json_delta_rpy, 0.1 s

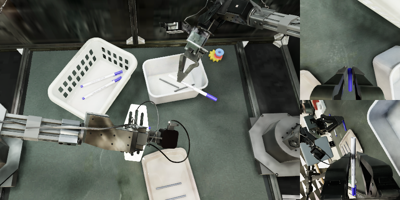R 176 -137 181, -62 52 -59, 48 -35 -81, 8. L 58 0 98, 37 -9 -92, 91 -15 38, 6. Camera -154 -27 796, 40 -2 -92, -5 -100 1

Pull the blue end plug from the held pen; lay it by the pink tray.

{"right": {"position": {"x": 5.8, "y": -3.2, "z": 4.0}, "rotation": {"roll": 1.2, "pitch": 2.8, "yaw": -2.3}, "grip": 0.00}, "left": {"position": {"x": -6.7, "y": 1.2, "z": -9.7}, "rotation": {"roll": 0.9, "pitch": 4.0, "yaw": 1.1}, "grip": 0.00}}
